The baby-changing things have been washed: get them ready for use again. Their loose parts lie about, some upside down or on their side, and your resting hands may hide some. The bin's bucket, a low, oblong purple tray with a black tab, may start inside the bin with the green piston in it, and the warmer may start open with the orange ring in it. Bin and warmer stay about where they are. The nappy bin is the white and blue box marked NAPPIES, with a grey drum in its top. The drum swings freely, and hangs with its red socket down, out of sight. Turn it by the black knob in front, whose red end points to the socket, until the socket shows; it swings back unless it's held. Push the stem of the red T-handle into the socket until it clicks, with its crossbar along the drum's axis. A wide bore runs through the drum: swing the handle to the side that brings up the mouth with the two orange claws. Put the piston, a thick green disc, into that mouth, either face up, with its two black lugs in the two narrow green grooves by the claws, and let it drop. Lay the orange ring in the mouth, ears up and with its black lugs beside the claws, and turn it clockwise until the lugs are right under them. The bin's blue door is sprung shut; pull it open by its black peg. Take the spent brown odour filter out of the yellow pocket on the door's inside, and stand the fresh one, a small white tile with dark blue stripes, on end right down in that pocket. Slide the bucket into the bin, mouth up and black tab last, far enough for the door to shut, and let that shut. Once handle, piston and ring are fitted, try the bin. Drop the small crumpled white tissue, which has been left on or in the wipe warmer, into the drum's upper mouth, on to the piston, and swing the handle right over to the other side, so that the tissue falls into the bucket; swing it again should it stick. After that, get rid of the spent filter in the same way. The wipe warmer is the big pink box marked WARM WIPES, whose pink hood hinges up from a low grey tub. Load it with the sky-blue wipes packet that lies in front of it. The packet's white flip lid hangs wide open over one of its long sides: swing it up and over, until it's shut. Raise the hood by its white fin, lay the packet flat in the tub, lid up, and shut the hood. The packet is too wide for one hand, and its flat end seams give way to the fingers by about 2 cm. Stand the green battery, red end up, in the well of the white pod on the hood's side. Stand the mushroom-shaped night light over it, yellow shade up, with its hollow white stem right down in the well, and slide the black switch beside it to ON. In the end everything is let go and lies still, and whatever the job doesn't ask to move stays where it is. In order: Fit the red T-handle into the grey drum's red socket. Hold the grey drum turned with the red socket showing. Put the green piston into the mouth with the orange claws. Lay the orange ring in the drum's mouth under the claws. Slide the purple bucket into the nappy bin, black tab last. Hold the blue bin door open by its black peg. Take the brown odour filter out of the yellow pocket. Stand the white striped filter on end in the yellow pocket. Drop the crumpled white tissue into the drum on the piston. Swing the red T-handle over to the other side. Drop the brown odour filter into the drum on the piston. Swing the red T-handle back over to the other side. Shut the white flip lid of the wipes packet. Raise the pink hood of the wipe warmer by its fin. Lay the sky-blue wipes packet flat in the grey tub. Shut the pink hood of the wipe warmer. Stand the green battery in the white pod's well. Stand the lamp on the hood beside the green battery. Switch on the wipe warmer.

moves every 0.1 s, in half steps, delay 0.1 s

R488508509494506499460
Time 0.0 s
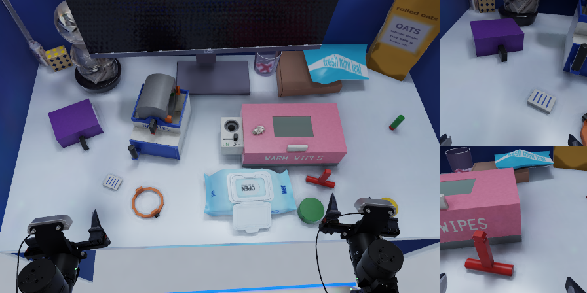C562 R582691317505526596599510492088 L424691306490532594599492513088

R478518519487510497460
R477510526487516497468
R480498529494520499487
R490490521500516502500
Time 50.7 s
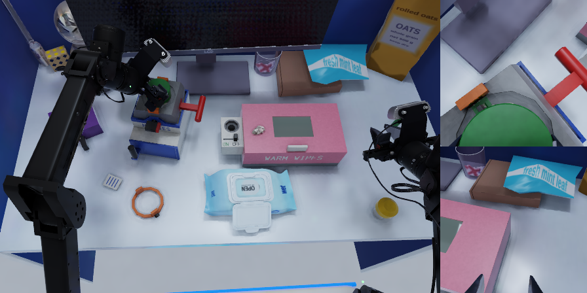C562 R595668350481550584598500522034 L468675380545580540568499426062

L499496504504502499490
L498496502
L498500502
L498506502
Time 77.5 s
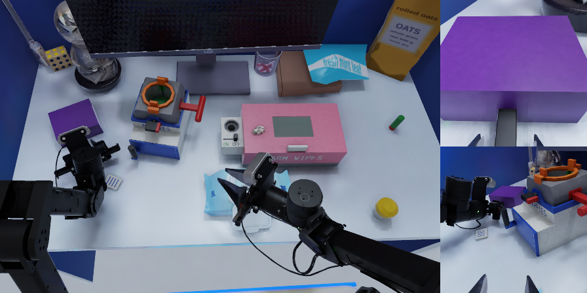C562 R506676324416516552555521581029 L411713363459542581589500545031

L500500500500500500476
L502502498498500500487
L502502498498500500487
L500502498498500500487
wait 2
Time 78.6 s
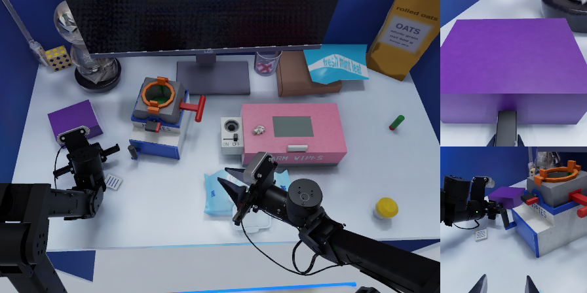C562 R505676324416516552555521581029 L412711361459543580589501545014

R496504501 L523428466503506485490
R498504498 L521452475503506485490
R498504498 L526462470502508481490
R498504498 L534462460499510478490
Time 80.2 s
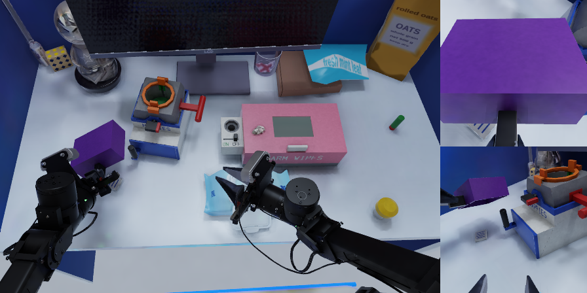C562 R505676325416516552555521581029 L437683328507561579587457525014

L564462467499512469490
L563464469499512469490
L563466471501512469490
L568466472501514467490
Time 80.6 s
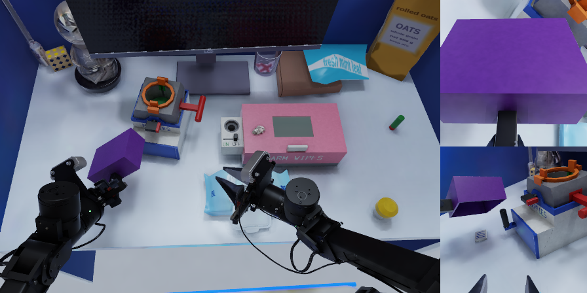C562 R504676325416516552555521581029 L448679320523561576580444521014

L564466475501512469490
L566470475498514466490
L567470477498516462490
L550476485499512469490
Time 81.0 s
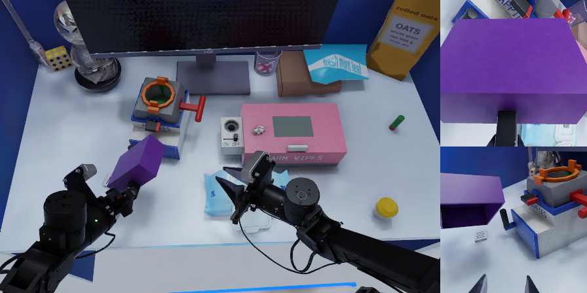C562 R504676325416516552555521581029 L460676314540557572570430516014

L547476489501512469490
L545474492501514467490
L542476495502514471490
L538476498503514467490
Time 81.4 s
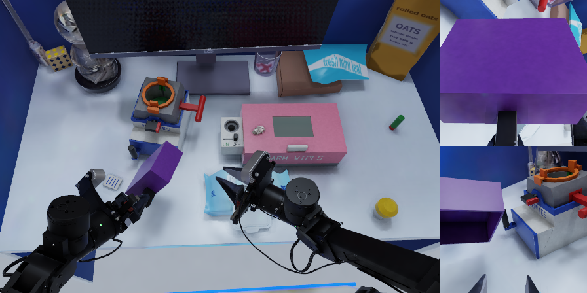C562 R504676325416516552555521581029 L467675310555552566558420515014

L535480502502514465490
L530478504504514470490
L526478504504514470490
L524480507503514469490
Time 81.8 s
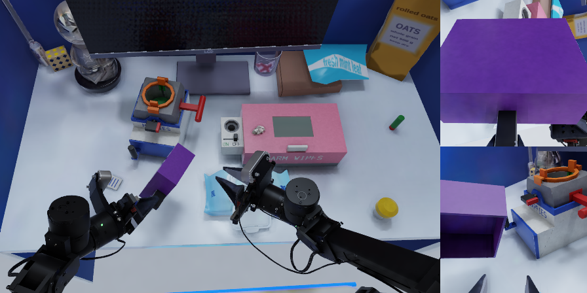C562 R504676325416516552555521581029 L472674309567544560545412514014

L524482505501514469490
L524478505503516469490
L524478505505516468490
L521480503505516468490
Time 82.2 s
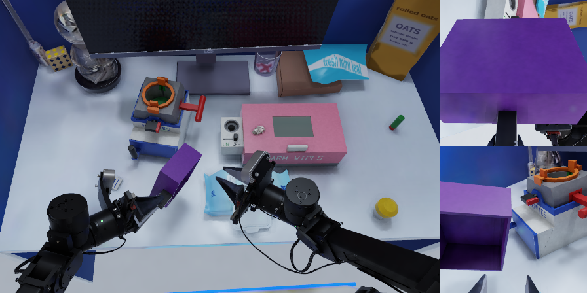C562 R504676325416516552555521581029 L475675310577533554530406515014

L515478503505512478490
L509476502508508488490
L506478501509504494490
L504482501507504496490
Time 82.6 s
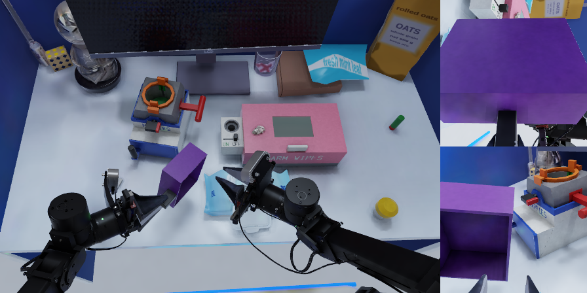C562 R504676325416516552555521581029 L477675310583526550521403515014

L504484501507502496490
L504484501507504496490
L504486501506502499490
L502492500
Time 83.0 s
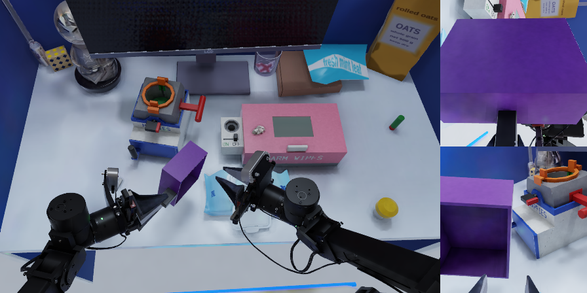C562 R504676325416516552555521581029 L477673310583524550520403513014

L500494502
hold
hold
hold
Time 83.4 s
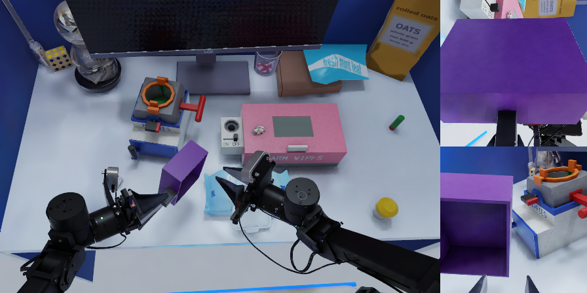C562 R504676325416516552555521581029 L477673310584523550520403512014

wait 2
R480506511
R462510523500502502500
R464508520
R471500519
R475498518
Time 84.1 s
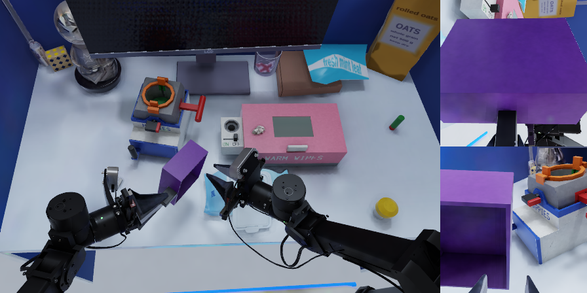C562 R499679328416516552555521581029 L477673310584523550520403512014

R477500515
R482502512
R484500510
R491500506
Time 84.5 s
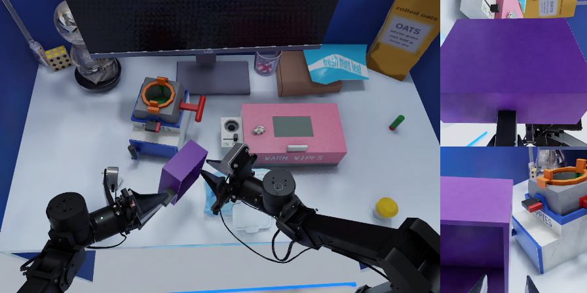C562 R495679331417516553555521581029 L477673310584523550520403512014

R491498506
R490500508
R488500509
R489502507
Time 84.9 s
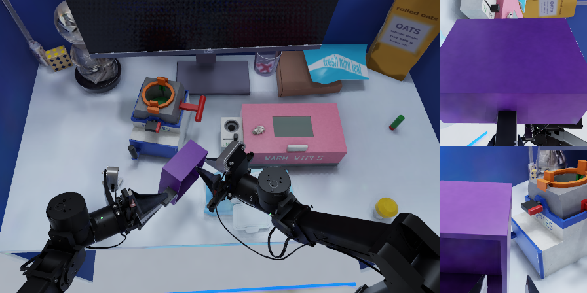C562 R493679332417516553555521581029 L477673310584523550520403512014

R495498503
hold
hold
hold
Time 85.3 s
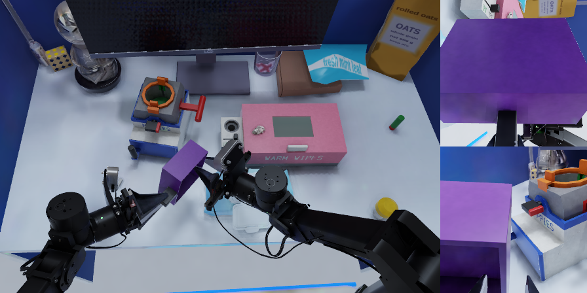C562 R492680333417516553555521581029 L477673310584523550520403512014

R500498500500502500471
R500498500500502500471
R500498500500500500485
hold
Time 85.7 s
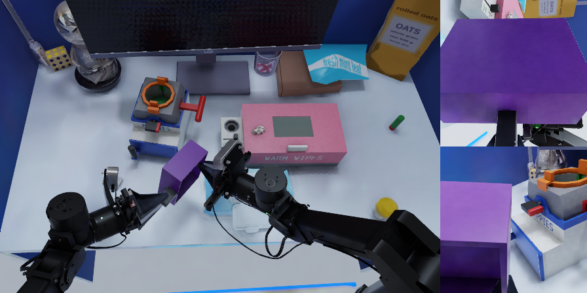C562 R491680333417516553556521580003 L477673310584523550520403512014

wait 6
L500500500500500500516
L500502500500500500516
L500502500500500500513
R498496498
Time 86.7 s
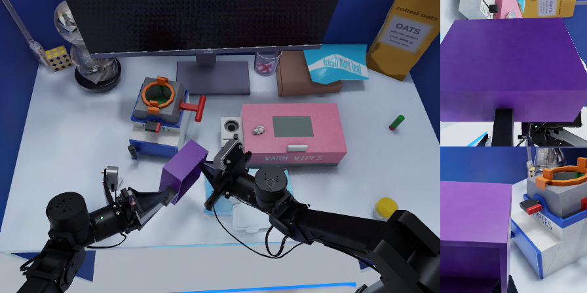C562 R492680333417517553556521580003 L477672310584523550520403511027

R498496498
R498496500
R498496500
hold
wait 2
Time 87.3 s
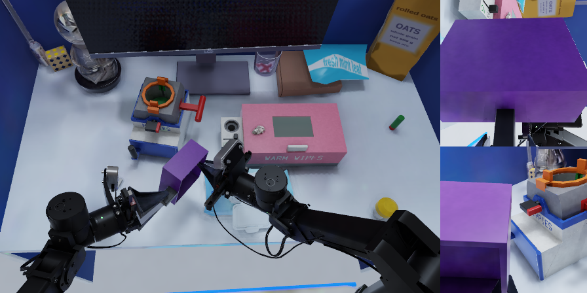C562 R492680333417516553556521580003 L477672310584523550520403511028

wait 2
L481496490500500500509
L464490477500502502509
L475494479500502502505
R500504500491498488498 L490498484507506513500
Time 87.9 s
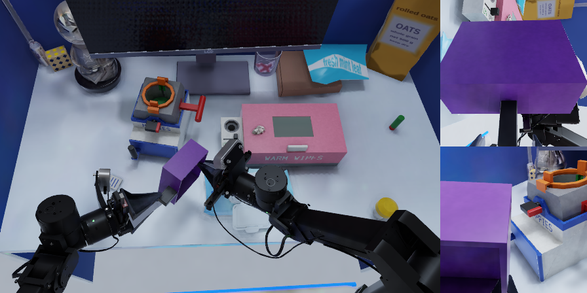C562 R492679333417516553556521580003 L473671308583523551520403511036

R498508502482494475498 L493498487515508523500
R500514502478492466498 L495498489522510532500
R504524499475492463498 L496502491524510536500
R505530495475490463498 L498504492525508537500
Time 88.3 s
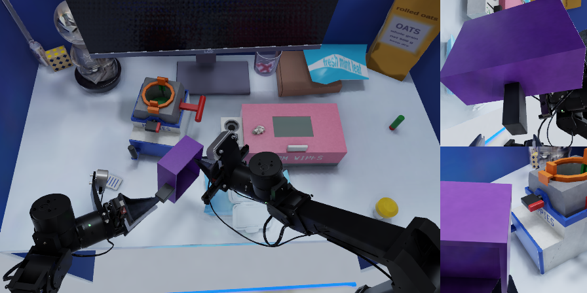C562 R490679334418531549556522580003 L472671306582530549534406500036

R507526494475490463498 L498504492525508537500
R507524494475490463498 L497502495525508537500
R507528494473490461498 L495502495525508537500
R508530490473488461498 L497502495525508537500
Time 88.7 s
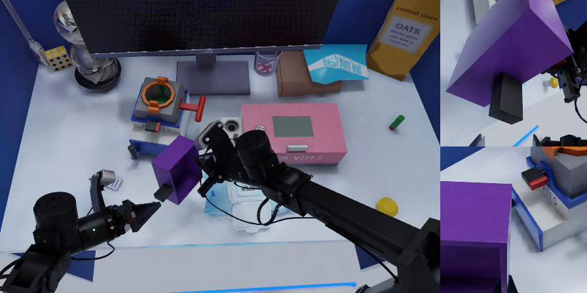C562 R490680335425553539556521580003 L472671305577540550554417484036

R510528488473488461498 L497502495525508537500
R510526488473488461498 L497502495527508537500
R510526488473488461498 L495500495527508537500
R511526485473490461498 L495500495524508536500
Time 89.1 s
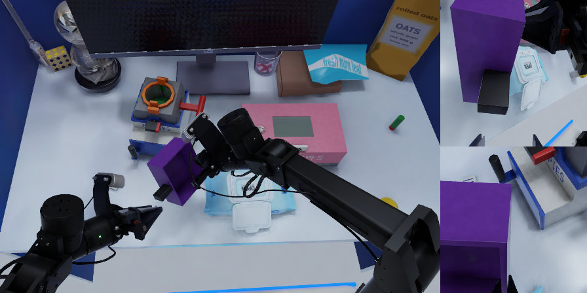C562 R489682335436573525555521581003 L473672303570549553569435469036

R515526484473490461498 L493500497524506536500
R515524484473490461498 L495500495525506537500
R517522484470488460498 L495498497525506537500
R518520480470488460498 L493498497525506537500
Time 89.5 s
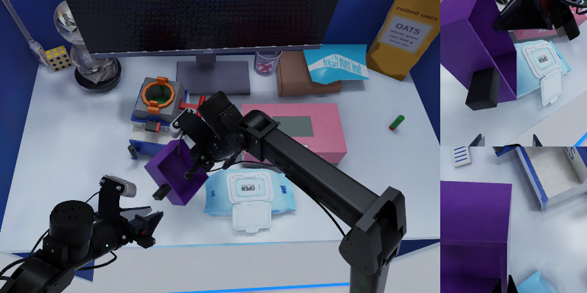C562 R489684336452587511556520581003 L473672302561555557579458456036

R522520479470488460498 L491500498525506537500
R521516477479492472498 L491498498526506535500
R521514477486496483498 L491496498526506535500
R516504482492498492498 L493496497527506537500
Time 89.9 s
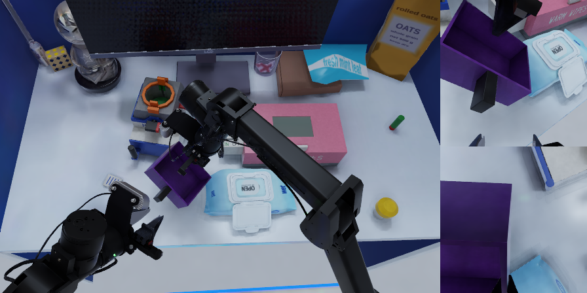C562 R489687335468595498555520581003 L472672301552558563583483447036

R511502487495498495498 L493498497525506537500
R511504487495498495498 L492496500525504537500
R511504487495498495498 L492496500524504536500
R510504490495498497498 L491496498526506535500
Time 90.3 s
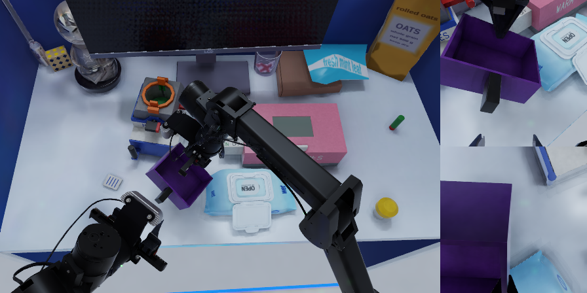C562 R490687335469595497555521581003 L472672300543558569580511441036

R506502492 L491496498526506535500
R503498497 L491500498525504537500
R502496498 L489500498525504537500
R500494500 L490500500516502525500
